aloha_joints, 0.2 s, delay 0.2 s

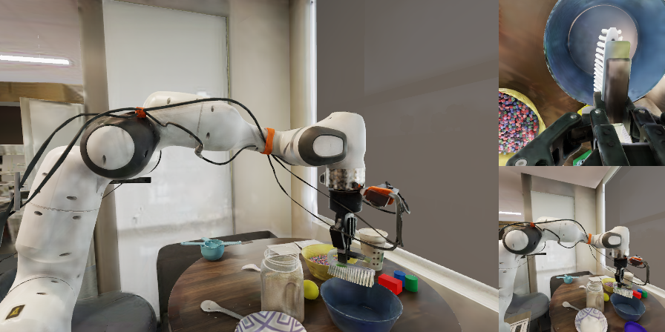R joints -1 16 -14 -86 3 101 -128, 624 -142 146, -1 0 -100, -91 -42 1, 21. Camera 160 -561 407, 44 89 -6, 90 -45 -2
[-0.010, 0.272, -0.238, -1.509, 0.046, 1.759, -2.240, 0.23]

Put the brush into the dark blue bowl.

[-0.010, 0.298, -0.238, -1.479, 0.062, 1.756, -2.242, 0.00]
